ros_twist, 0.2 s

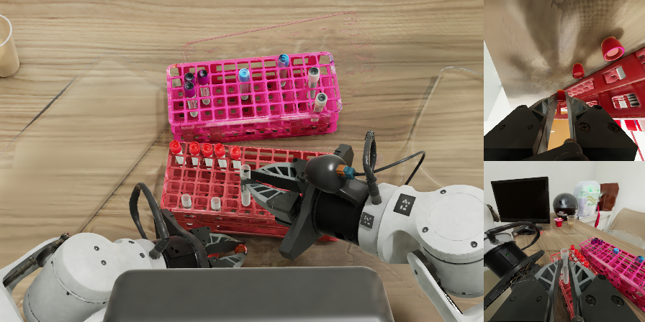R 334 -3 165, 45 80 -38, 86 -50 -4, 11. L 285 8 39, 37 -66 -66, 87 49 0, 15. Camera 6 -4 859, 45 1 -89, 0 -100 -1

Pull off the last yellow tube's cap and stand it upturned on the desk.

right_twist: {linear: {x: 0.004, y: -0.001, z: -0.009}, angular: {x: 0.00, y: 0.00, z: 0.00}}
right_gripper: {position: 0.000}
left_twist: {linear: {x: 0.001, y: 0.000, z: -0.002}, angular: {x: 0.00, y: 0.00, z: 0.00}}
left_gripper: {position: 0.000}
